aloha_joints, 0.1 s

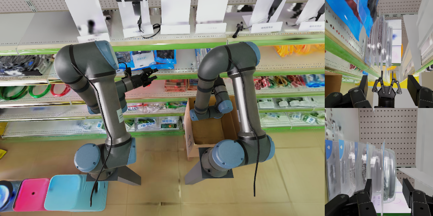R joints -80 -150 -131 100 86 -91, 579 -351 105, 99 11 0, 0 0 100, 45. L joints -80 -137 -131 64 22 -69, 517 10 129, 51 -85 -15, 7 -13 99, 58. Camera -154 -33 953, 46 1 -89, -2 -100 -2
[-1.388, -2.389, -2.288, 1.122, 0.390, -1.196, 0.66, -1.388, -2.617, -2.280, 1.753, 1.498, -1.592, 0.51]

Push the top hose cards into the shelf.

[-1.388, -2.389, -2.288, 1.122, 0.390, -1.196, 0.66, -1.396, -2.609, -2.239, 1.706, 1.507, -1.592, 0.52]
